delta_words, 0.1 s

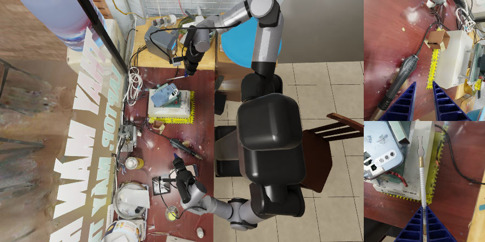R 20 989 494, -31 93 -21, -17 17 97, 7. L -39 1058 32, -36 68 64, -18 -72 67, 28. Camera 1220, 0 98 22, 100 0 0

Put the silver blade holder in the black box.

R left 5 up 53 near 40 tipnear 4 ccw 1 close 7 L right 0 open 1
